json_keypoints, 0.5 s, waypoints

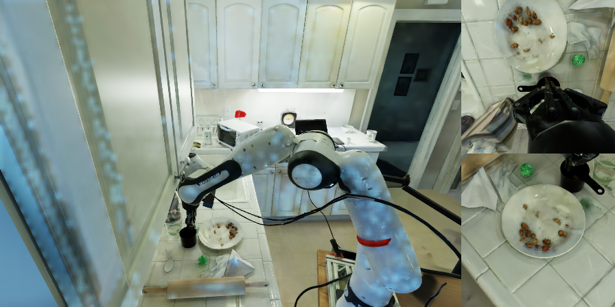R 667 -108 98, 1 0 -100, -25 97 0, 7. Camera 286 568 792, 27 -87 -41, -96 -29 0
{"arm": {"points": [665.3, -108.1, 217.5, 670.3, -121.4, 97.6, 663.6, -95.1, 97.5]}}

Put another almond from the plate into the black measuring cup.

{"arm": {"points": [687.9, -98.4, 189.3, 687.6, -108.4, 69.3, 686.7, -88.3, 69.4]}}
